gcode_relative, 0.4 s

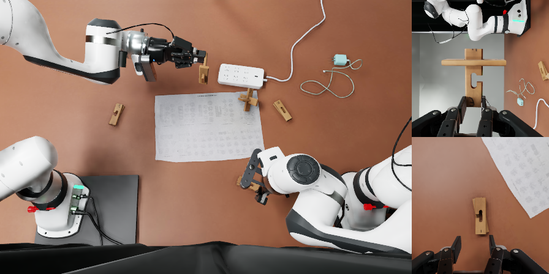R 4 -168 122, 7 8 -99, 91 -42 2, 48. L 377 28 314, -17 -99 0, -1 0 -100, 27. Camera -165 29 1102, 33 -1 -94, -1 -100 1

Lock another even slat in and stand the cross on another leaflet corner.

T1 G91 G1 X-1.1 Y-13.1 Z-29.2 A0.0 B-0.1 C-0.2 S48.2
T2 G91 G1 X0.0 Y0.0 Z0.0 A0.0 B0.0 C0.0 S0.0
